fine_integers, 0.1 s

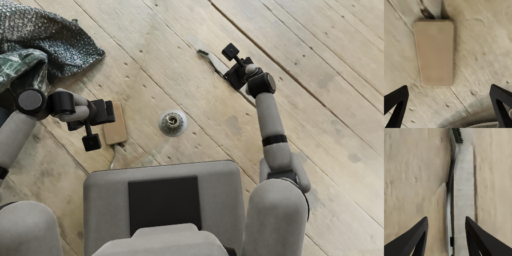R 513 -257 74, 38 33 -87, 65 -76 -1, 41. L 353 202 138, -1 -1 -100, -15 99 0, 89. Camera 147 -33 971, 19 -8 -98, -8 -99 6
51277,-25697,7373,-26956,-9840,-7170,4132,35340,20229,13778,2366,-31195,66,8926

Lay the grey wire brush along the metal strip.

51330,-25755,6884,-26887,-10121,-7238,3460,35326,20228,13771,2364,-31194,64,9000
